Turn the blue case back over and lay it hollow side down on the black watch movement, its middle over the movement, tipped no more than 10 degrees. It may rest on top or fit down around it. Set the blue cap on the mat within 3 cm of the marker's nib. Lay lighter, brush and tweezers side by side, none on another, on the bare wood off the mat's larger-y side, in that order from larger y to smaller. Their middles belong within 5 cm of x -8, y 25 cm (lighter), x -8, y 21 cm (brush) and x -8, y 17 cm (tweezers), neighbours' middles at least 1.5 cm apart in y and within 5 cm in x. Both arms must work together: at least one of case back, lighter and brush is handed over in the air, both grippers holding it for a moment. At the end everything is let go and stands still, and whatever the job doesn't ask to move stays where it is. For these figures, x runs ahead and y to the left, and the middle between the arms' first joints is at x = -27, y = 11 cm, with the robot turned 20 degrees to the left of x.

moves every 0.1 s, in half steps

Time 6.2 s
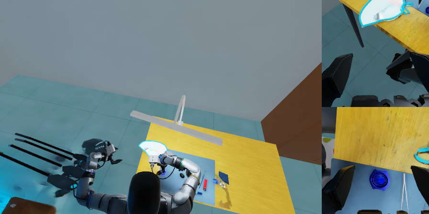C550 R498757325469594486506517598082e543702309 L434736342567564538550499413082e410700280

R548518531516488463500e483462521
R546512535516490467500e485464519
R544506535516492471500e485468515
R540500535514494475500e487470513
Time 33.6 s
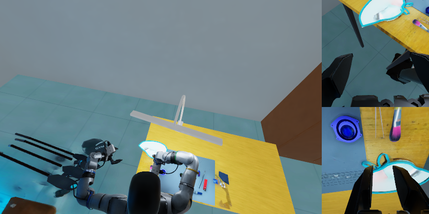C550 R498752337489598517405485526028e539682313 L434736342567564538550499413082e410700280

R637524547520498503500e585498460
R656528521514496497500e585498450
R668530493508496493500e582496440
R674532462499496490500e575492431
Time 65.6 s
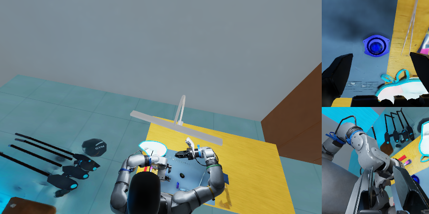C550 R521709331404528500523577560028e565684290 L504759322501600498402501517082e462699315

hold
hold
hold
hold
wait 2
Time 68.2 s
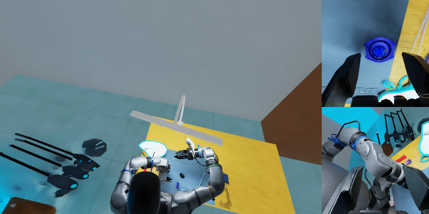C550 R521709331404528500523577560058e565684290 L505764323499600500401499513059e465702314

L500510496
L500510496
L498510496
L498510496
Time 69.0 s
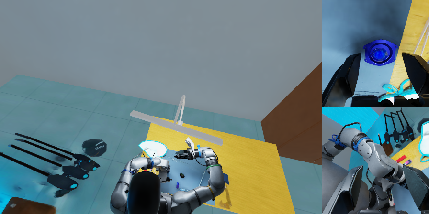C550 R521709331404528500523577560058e565684290 L505766323499600500401499513058e465703313

L498508496
L500500500500500500500
hold
L500498500
hold
L500500500500500500460
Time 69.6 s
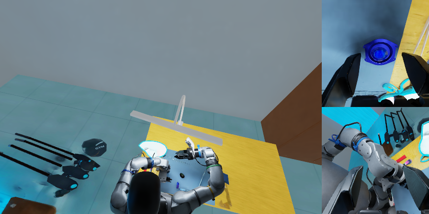C550 R521709331404528500523577560058e565684290 L505766323499600501401499514051e465703313

L500504498500500500460
L500502498500500500460
L498502500500500500460
L500488498500500500460
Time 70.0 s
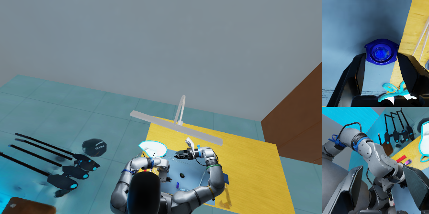C550 R521709331404528500523577560058e565684290 L505766323499600501401499514044e465702313

L500474498498500500460
L502448496
L502428496
L504448494
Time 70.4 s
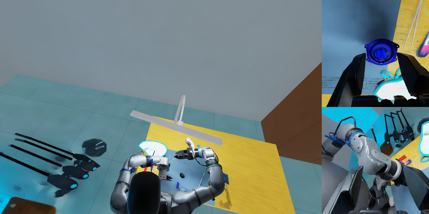C550 R521709331404528500523577560058e565684290 L505758324499600502401499515044e464699315

L505476490
L503496492
L502496496
L502498498
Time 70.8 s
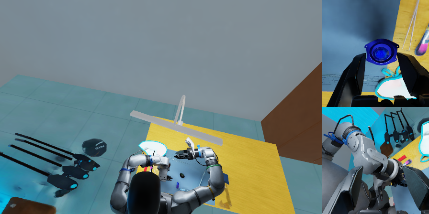C550 R521709331404528500523577560058e565684290 L506756323499600501401499515044e463698315

L502498496
hold
hold
hold
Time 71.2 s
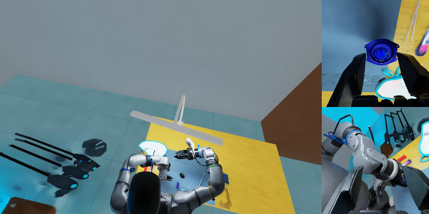C550 R521709331404528500523577560058e565684290 L506756323500600501401500514044e463698315

hold
L503502492494500494490e496504500
L516504473479496481490e486512499
L537498447455490459490e474524498
L561480426436482436490e462536495
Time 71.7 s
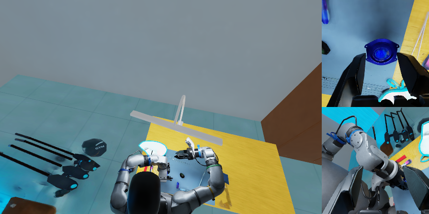C550 R521709331404528500523577560058e565684290 L509757317514598484402516508044e460701315

L577448427420472415490e451544491
L585408446415462398490e445548484
L577368481414450384490e442548478
L552338527420438379490e440546472
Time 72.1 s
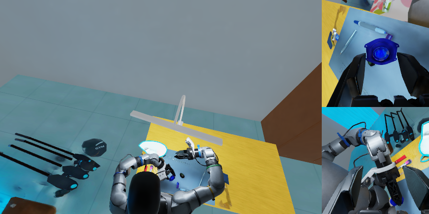C550 R521709331404528500523577560058e565684290 L521743309571554456430562463044e450709311

L517326573430430382490e442542468
L481334600440430390490e450536465
L449358610453434405490e458528467
L436392597467444426490e466520472
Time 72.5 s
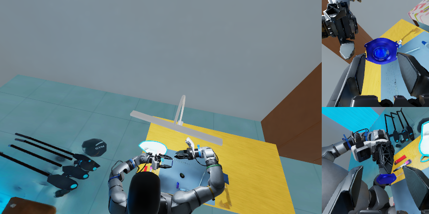C550 R521709331404528500523577560058e565684290 L518719325598489486496565424044e441716306

L446428568481462451490e477512482
L474460530490482475490e491504493
L492480507497496488490
L498492500
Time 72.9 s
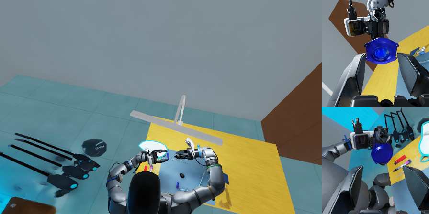C550 R521709331404528500523577560058e565684290 L513713332597474500516559421044e438717304

L500494496
L502496496
L502496496
L502498496
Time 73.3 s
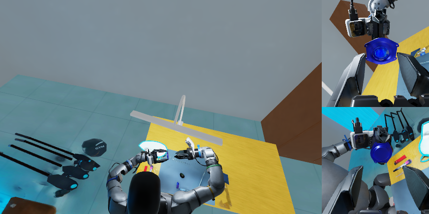C550 R521709331404528500523577560058e565684290 L512712332596473500516559421044e438717304

L502498496
hold
hold
hold
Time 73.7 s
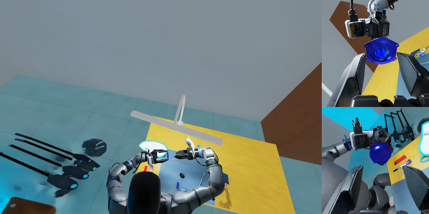C550 R521709331404528500523577560058e565684290 L513712332596473499516559421044e438717304

hold
R492502501e500502502
R474508504e498506504
R450512503e497512508
R434514500e495516510
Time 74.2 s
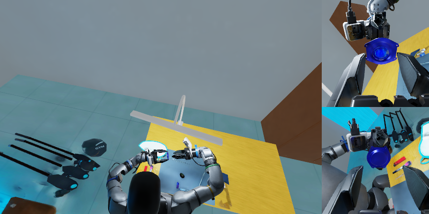C550 R517711331404529501524576560058e564685291 L513712331596473499516559421044e438717304

R434510496e495516510
R450506495e496512506
R472500496e498506504
R488498499
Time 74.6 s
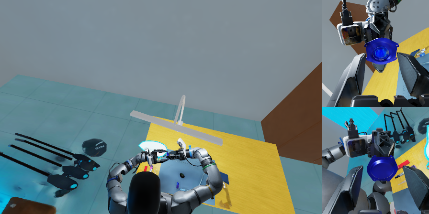C550 R510712331404529501524576560058e564687292 L513712331596473499516559421044e438717304

R496498498
hold
hold
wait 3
R498500500500500500460
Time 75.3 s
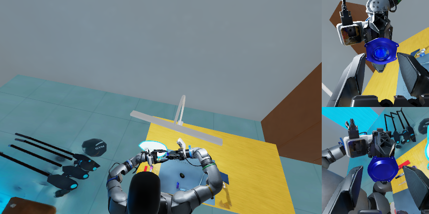C550 R509712331404529501523576560051e564687292 L513712331596473499516559421044e438717304

R498500500500500500460
R498500500500500500460
R498500500500500500460
R498500500500500500460
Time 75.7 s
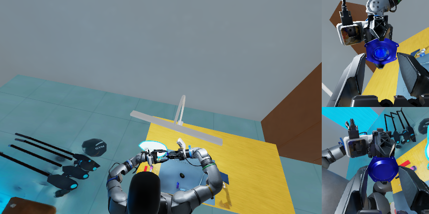C550 R509712331404529501523576560042e564687292 L513712332596473499516559421044e438717304

R498500500500500500460
hold
hold
hold
hold
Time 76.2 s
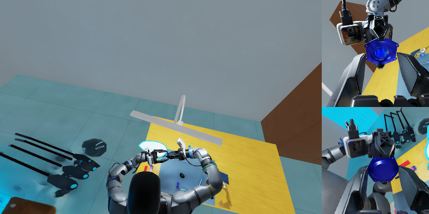C550 R509712331404529501523576560042e564687292 L513712332596473499516559421044e438717304

L500500500500500500521
L500500500500500500521
L500500500500500500517
R504500502
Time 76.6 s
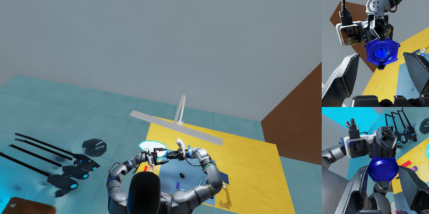C550 R508712331404528500522577560042e564687292 L513712332596473499516559421063e438717304

R504500502
R504500502
R504500502
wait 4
L478508501498502500500e492502495
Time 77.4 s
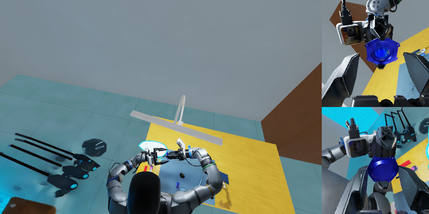C550 R509712331404529500523576560042e564687292 L512712331596473499515559420063e437717303

L430522503e473502484
L384532504e456502471
L386526504502496498500e458500473
L436510500e479500485
